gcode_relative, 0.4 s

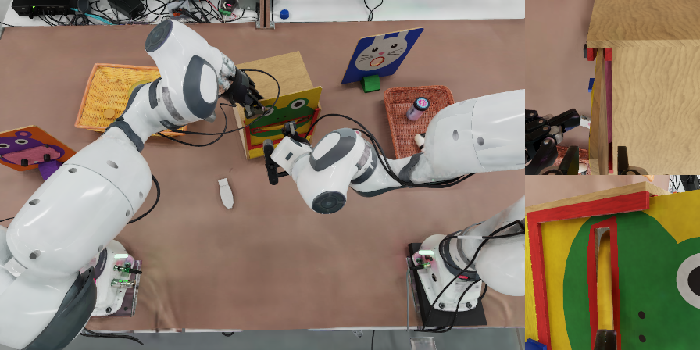R 349 -46 221, 80 18 -57, 56 15 82, 0. L 378 25 315, 13 -50 -85, 97 24 0, 30. Camera -98 23 1034, 35 0 -94, -1 -100 -1

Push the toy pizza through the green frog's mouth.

T1 G91 G1 X10.0 Y2.8 Z-8.4
T2 G91 G1 X0.0 Y0.0 Z0.0 A0.0 B0.0 C0.0 S30.3
